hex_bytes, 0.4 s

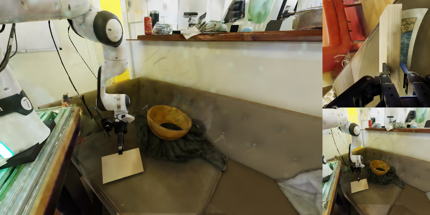R -226 541 496, 14 49 -86, -17 87 46, 20. Camera 609, -1 48 88, 100 2 0

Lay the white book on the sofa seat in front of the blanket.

7FE7FF7FA800800800FFE
